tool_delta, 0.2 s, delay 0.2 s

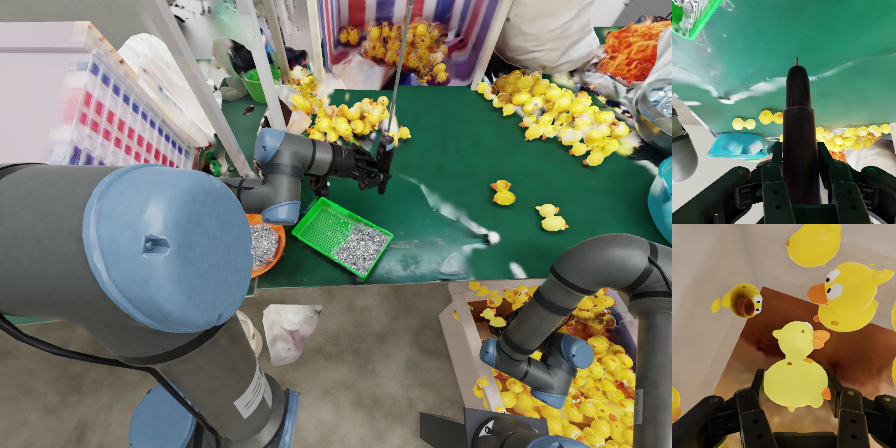R 511 1145 220, -21 88 42, 89 0 45, 53. L 81 590 491, 82 54 18, -22 0 98, 33. Camera 760, -6 86 50, 100 7 0

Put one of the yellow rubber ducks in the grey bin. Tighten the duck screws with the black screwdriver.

R494500511500500500460 L500500500500500500467
